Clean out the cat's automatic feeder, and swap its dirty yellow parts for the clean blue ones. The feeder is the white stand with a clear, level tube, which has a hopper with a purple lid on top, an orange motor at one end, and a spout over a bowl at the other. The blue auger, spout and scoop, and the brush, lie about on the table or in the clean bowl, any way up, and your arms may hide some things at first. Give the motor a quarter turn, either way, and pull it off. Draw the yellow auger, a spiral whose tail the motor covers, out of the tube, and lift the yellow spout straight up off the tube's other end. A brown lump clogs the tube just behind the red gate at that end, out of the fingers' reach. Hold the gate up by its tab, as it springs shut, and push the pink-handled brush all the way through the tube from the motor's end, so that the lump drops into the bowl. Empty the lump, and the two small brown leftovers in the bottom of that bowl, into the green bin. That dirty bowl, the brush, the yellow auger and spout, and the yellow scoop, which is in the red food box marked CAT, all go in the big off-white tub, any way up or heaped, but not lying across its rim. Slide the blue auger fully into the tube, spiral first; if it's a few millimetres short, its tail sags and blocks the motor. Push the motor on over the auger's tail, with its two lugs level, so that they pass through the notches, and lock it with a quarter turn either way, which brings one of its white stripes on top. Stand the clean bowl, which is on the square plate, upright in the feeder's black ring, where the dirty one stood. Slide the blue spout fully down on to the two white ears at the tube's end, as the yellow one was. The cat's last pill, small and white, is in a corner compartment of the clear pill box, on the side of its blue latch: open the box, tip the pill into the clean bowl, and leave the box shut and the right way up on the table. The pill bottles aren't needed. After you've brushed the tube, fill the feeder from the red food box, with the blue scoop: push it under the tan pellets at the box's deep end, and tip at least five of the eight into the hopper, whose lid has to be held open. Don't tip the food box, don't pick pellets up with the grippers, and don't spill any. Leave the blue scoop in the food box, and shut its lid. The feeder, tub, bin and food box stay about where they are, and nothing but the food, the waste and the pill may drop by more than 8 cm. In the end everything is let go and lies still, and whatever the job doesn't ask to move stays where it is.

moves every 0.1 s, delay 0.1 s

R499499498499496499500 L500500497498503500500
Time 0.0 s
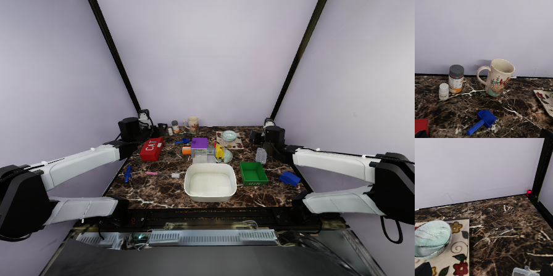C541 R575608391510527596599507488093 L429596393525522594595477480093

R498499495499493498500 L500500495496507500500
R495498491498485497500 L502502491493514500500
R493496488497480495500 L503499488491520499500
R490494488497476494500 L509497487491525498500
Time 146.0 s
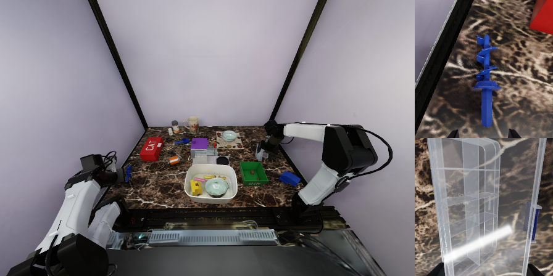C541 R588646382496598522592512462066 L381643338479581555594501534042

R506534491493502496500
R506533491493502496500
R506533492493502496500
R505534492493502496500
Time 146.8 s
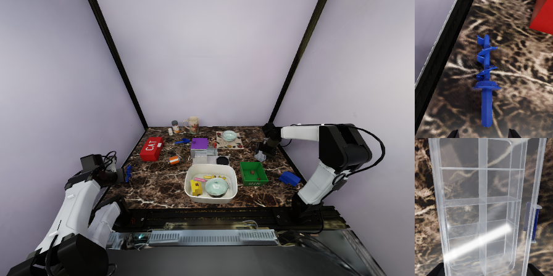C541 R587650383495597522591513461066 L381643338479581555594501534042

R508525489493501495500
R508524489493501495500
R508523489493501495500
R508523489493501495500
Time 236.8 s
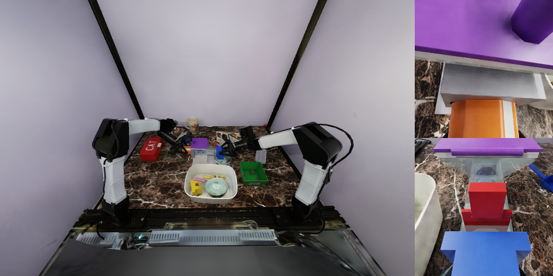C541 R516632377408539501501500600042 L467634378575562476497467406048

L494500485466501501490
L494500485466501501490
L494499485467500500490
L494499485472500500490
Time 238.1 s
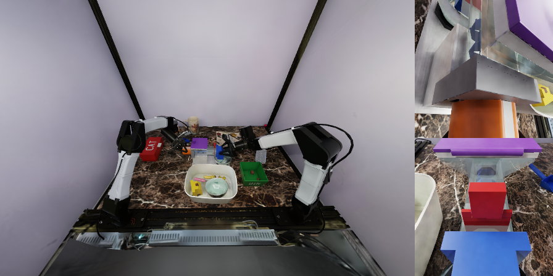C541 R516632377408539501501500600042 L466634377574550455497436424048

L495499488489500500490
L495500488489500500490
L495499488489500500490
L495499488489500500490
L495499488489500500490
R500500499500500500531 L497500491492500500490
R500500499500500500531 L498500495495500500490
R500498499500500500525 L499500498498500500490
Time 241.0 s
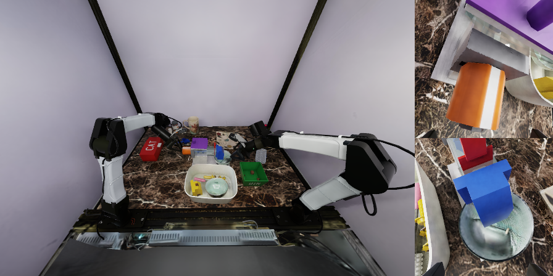C541 R538627365439575525547509588072 L454627376568572485524460412078

R537475481493523485500 L457494489513480520500
R536472484494524486500 L457496489514479520494
R536471485495524486500 L458496489514479519494
R534473486495523487500 L459499490514479519493
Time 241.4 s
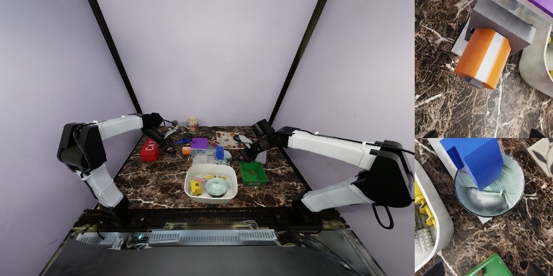C541 R545624359456585527561507579072 L446625372557582505541476412073

R533474487495523487500 L462501490514479519500
R527477491497519490500 L464504491514479519500
R523479493499516493500 L466505491515479520500
R516483497501512497500 L467506494515479520495
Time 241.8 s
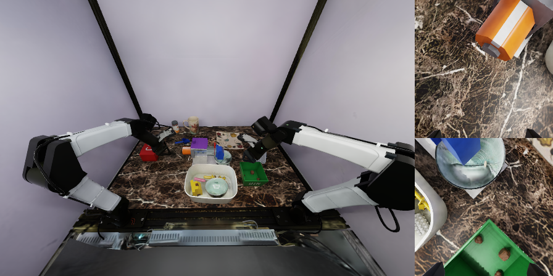C541 R552620355472592527573502568072 L439625369542587525556497417070

R510484500502508500500 L467506498516479520495
R505482503504506502500 L467507503516478519494
R502480505505504503500 L467508505516477519500
R501480506505503504500 L467509509517477519495
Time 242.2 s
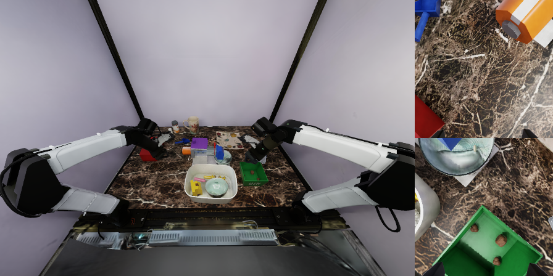C541 R555621354478594526577500564072 L434628368521587545567521428063

R500480506505503504500 L467509511518477519500
R500481506505503504500 L467508516519476519500
R500481506505503504500 L468507519520476519500
R499481506505503505500 L468506524521476519500
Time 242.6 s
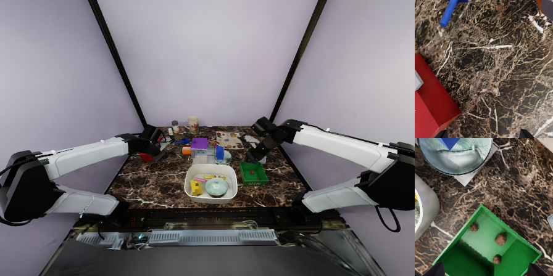C541 R555621354478594526577500564072 L431631370503582558571539441060

R499481506505502505500 L468508526520476519500
R499481506505502505500 L466511529519476520500
R499481506505502505500 L466510530520476520500
R499481506505502505500 L466508533521476520500
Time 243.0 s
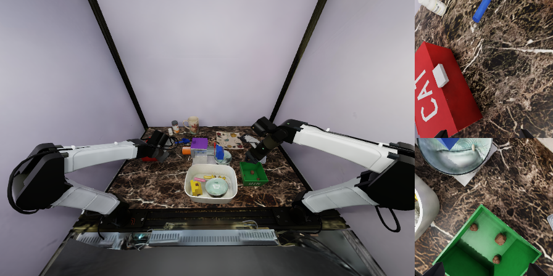C541 R555621354478594526577500564072 L426636379478569569570560462060

R499481506505502505500 L467506531521478519500
R499483505505502504500 L470501524518481515500
R500487503504502503500 L472497520516484513500
R501493501502501502500 L472494516513485512500
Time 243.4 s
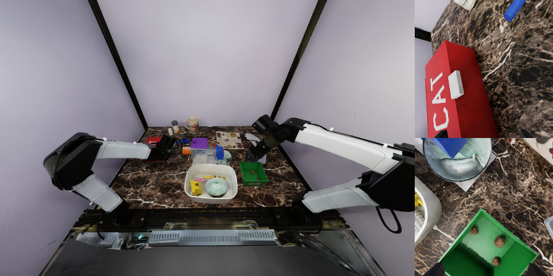C541 R554617355475592530577500564072 L424640386464557574567571478060

R501498501 L473496514511487512500
L474498510508488512500
L474496509508489511500
L475494506506489509500
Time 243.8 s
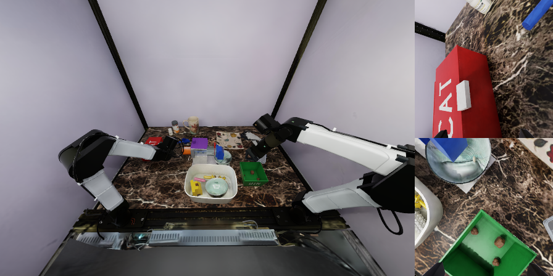C541 R554617355475592530577500563072 L422641391457549576564576487060

L475494505506490509500
L475495504505490509500
L475496505505490509500
L475497504504490509500
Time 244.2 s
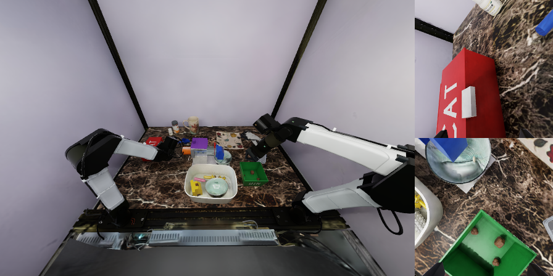C541 R554617355475592530577500563072 L421641393453544576562578493060

L477496501503491508500
L479494499502492507500
L480493498501492507500
L480494497501493506500
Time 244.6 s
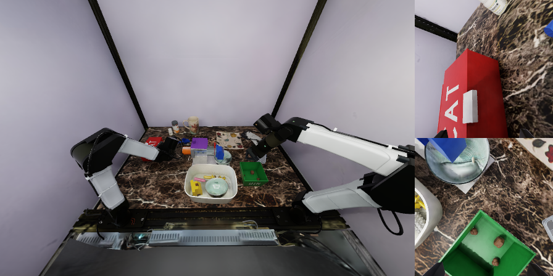C541 R555616355475592531578500563072 L420642394451542576561579495060

L480495497501493506500
L481495497500493506500
L480495497500493506500
L480496496500493506500
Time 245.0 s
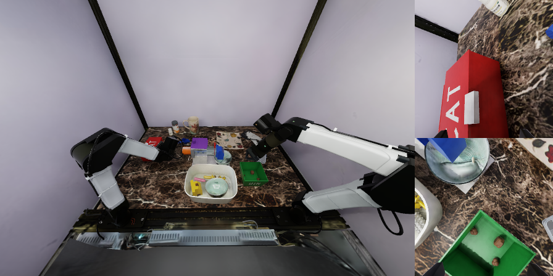C541 R555616355475592531578500563072 L420641394451542577561579496060

L480496496500493506500
L480496496500493506500
L480496496500493506500
L480496496500493506500
L482496496500493506500
L487498496499495505500
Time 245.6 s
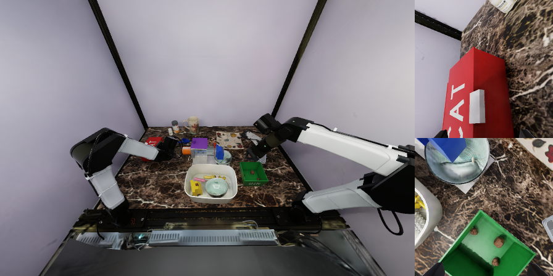C541 R555616355475592531578500563072 L417641394447540575559581499060

L493499496499498504500
L496501497498499503500
L497502497498499502500
L497502497
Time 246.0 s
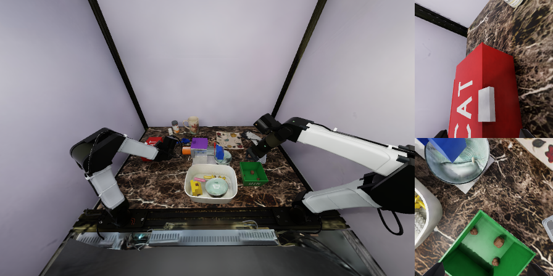C541 R555616355475592531578500563072 L416640394445538574558582500060

L497502497
L497502497
L498502497
L498502497
L498502497
L498502498
L498501498
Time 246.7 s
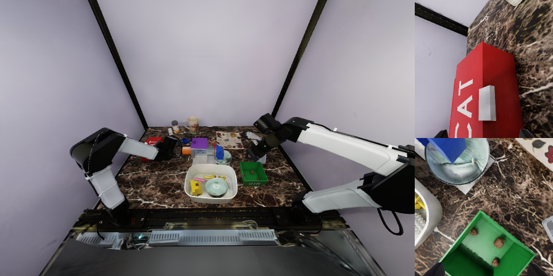C541 R554616355474592531578500563072 L416640394445538574557582500060

L499501498
L499501499
hold
hold
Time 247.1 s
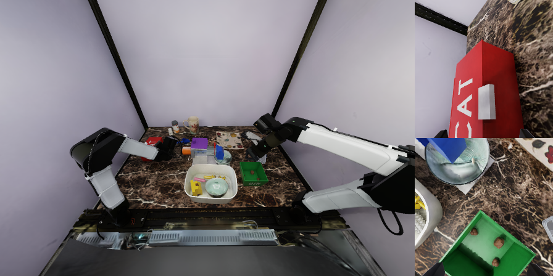C541 R554616355474592531578500563072 L415640394444539574557582500060

L494504505500500499500
L489507512501501498500
L487509517
L489512519501502498500
L495511518500504498500
L498509519500505497500
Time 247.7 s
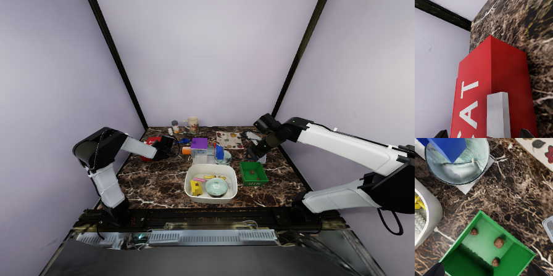C541 R554616355474592531578500563072 L409643398441538571556583502060

L501494515501505492492
L503481512502505487492
L505468510503505483489
L503458508504504480494
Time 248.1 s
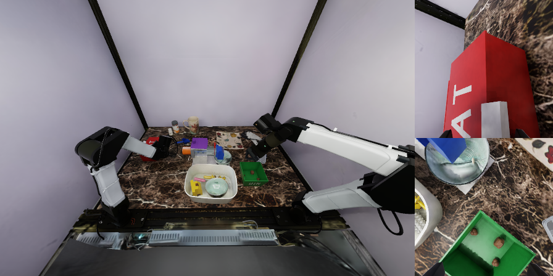C541 R554616355474592531578500563072 L407644399445543571560580498051

L498454507505503479490
L493457505504502478493
L489463504503502478491
L487466503502503479495
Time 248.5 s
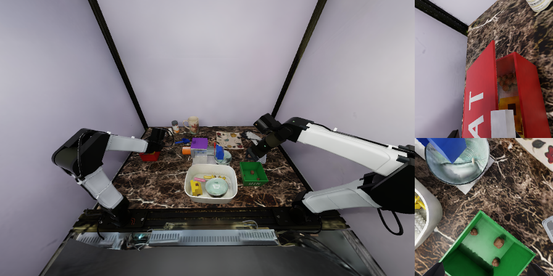C541 R554616355474592531578500563072 L404632401453550573573568501040

L485470502501503479500
L484472502501503478500
L483474502502502478500
L483475502503501478500
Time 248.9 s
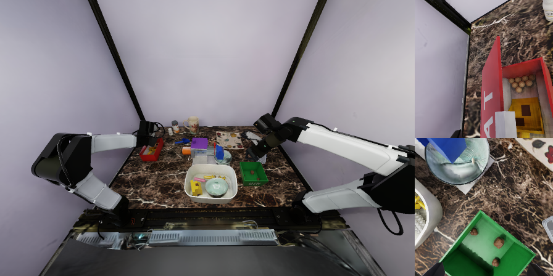C541 R554616355474592531578500563072 L396626401460557572584554503037

L483478502503499477500
L482480503504498477500
L480482503505496476500
L479484503506495476500
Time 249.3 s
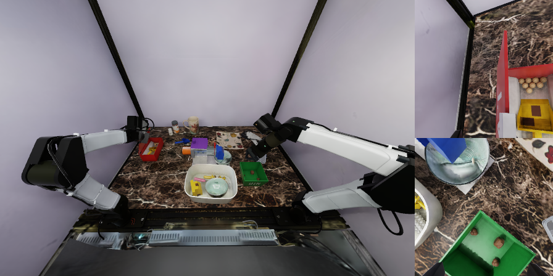C541 R554616355474592531578500563072 L387624400467564569592538509037

L479487503507495476500
L479489504507495476500
L480492505508496476500
L481495506508496477500
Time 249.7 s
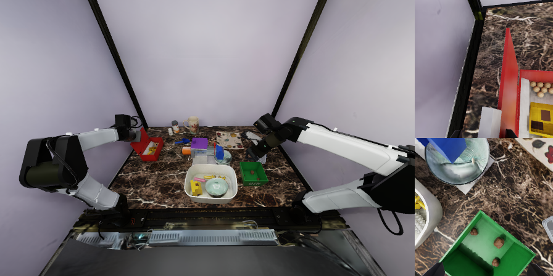C541 R554616355474592531578500563072 L377624399472568568596519520037

L486498508508498480500
L490501510507499484500
L501491505507502489500
L509481499507503492500
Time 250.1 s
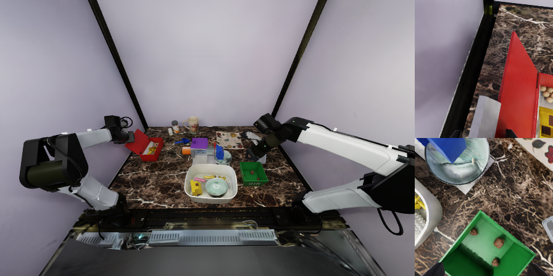C541 R554616355474592531578500563072 L370626398477570567596505528037

L517468490504505494500
L521459480501507495500
L530459475494510495500
L537462476488512495500
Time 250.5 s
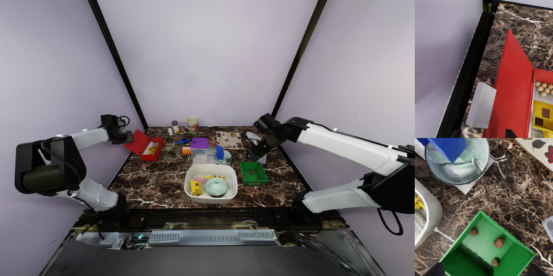C541 R554616355474592531578500563072 L372620393479571567596502527037

L547483478483514494500
L554505477480515494500
L548517478481513494500
L541527481482511495500
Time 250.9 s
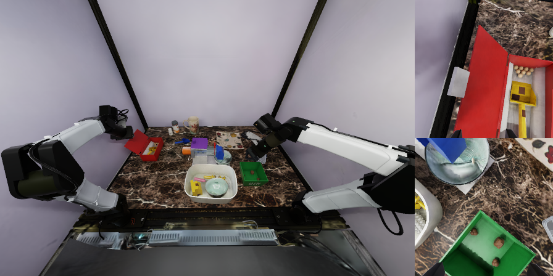C541 R554616355474592531578500563072 L383616388488581557599502517037

L535529488484509496500
L534530492486509496500
L528522495490507496500
L522521496492506496500
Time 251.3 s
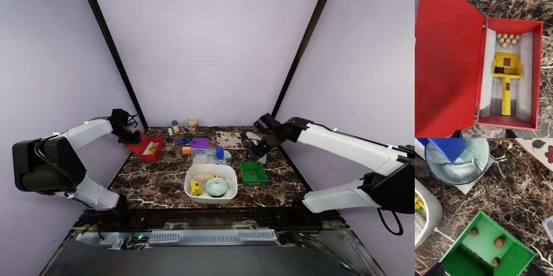C541 R554616355474592531578500563072 L392625385494589544600503509037

L518521497493505496500
L518523498492505496500
L518525498492505496500
L517522497493505496500
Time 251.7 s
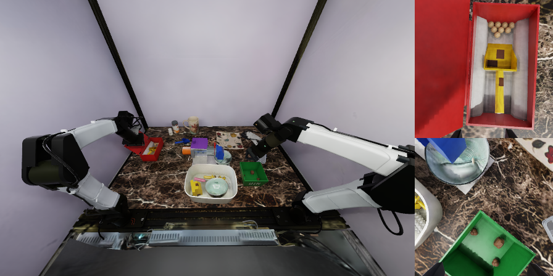C541 R554616355474592531578500563072 L393629385495592540600502506037

L515517496494504496500
L514513496495504496500
L514514496495504496500
L513514496495505496500
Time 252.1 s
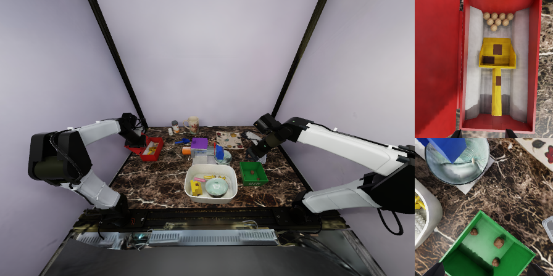C541 R554616355474592531578500563072 L394632385496593536600502505037

L514515497494505496500
L514515497494505496500
L514512497495505496500
L513507497497505496500
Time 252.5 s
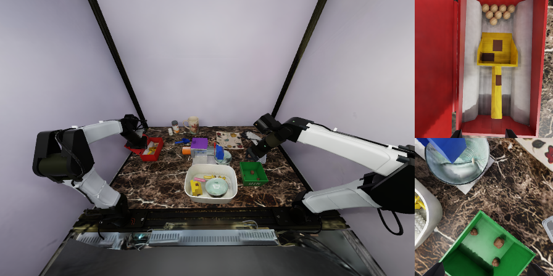C541 R554616355474592531578500563072 L395636385496595532600502505037

L513502498498505496500
L512502498498505496500
L512502498498504496500
L512501498499504496500
L512501498499504496500
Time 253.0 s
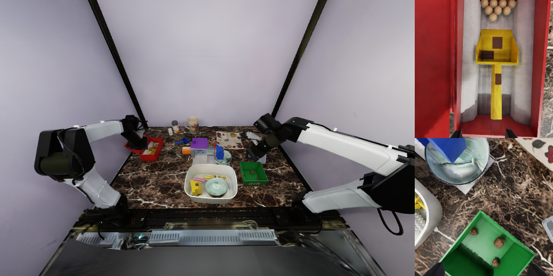C541 R554616355474592531578500563072 L395636385496595532600502505037

L512501499499505496500
L512501498499504496500
L512501498499504496500
L512501499499504496500
L512501498499505496500
L512501498499504496500
L513509502498505496500
L514517506498505496500
L514524510498505496500
L514525512499505496500
L514521511500505496500
L513518509501504496500
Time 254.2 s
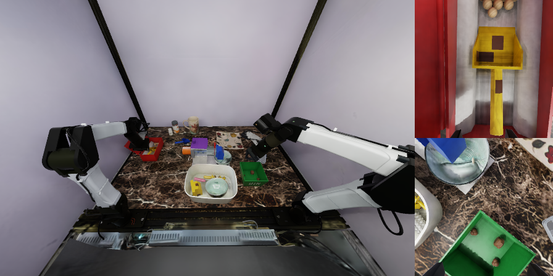C541 R554616355475592531578500563072 L395643387497596528600502504037

L513516507501504497500
L513515505501504497500
L513513504501504497500
L512513504501504497500
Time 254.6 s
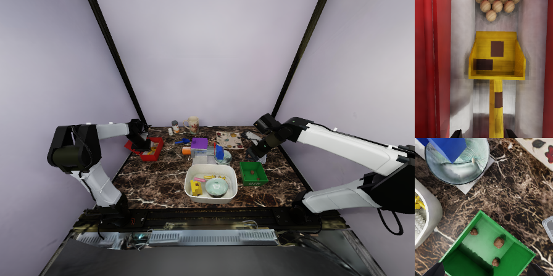C541 R555616355475592531578500563072 L395646389497596529600502504037

L511513504500504497500
L511514503500504497500
L511513502500504497500
L511510501500503497500
